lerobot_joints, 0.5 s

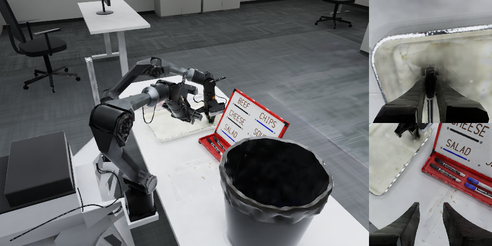R joints 35 65 -50 -1 43 1, 242 -114 224, 47 32 -82, 57 -82 1, 33. L joints -18 137 -112 1 63 70, 473 130 15, 9 1 -100, -99 7 -9, 14. Camera -132 -993 840, 32 77 -55, 92 -38 -1
{"right_j1.pos": 35.5, "right_j2.pos": 64.5, "right_j3.pos": -50.3, "right_j4.pos": -0.6, "right_j5.pos": 42.9, "right_j6.pos": 1.0, "right_grip.pos": 33, "left_j1.pos": -17.6, "left_j2.pos": 137.1, "left_j3.pos": -112.3, "left_j4.pos": 0.9, "left_j5.pos": 63.1, "left_j6.pos": 70.1, "left_grip.pos": 14}

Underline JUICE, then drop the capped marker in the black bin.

{"right_j1.pos": 47.6, "right_j2.pos": 73.0, "right_j3.pos": -47.9, "right_j4.pos": -1.0, "right_j5.pos": 38.8, "right_j6.pos": 2.5, "right_grip.pos": 33, "left_j1.pos": -19.0, "left_j2.pos": 122.3, "left_j3.pos": -94.5, "left_j4.pos": -4.2, "left_j5.pos": 62.0, "left_j6.pos": 52.4, "left_grip.pos": 0}
